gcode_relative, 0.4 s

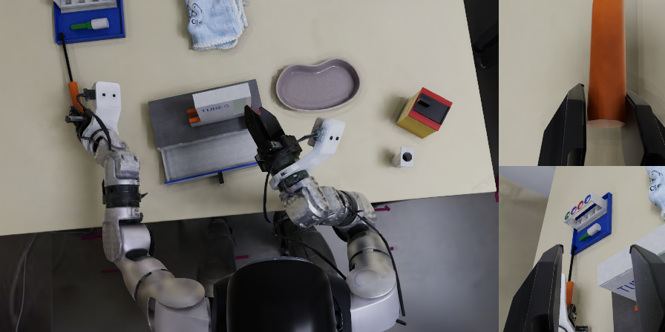R 298 10 249, 91 37 -16, 11 -60 -80, 34. L 393 370 33, 65 58 -49, 7 -69 -72, 18. Camera 114 31 921, 15 -1 -99, -7 -100 0

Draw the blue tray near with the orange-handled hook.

T1 G91 G1 X0.0 Y0.0 Z0.0 A0.0 B0.0 C0.0 S33.9
T2 G91 G1 X-21.8 Y-1.2 Z0.5 A-0.4 B0.1 C-1.7 S4.6
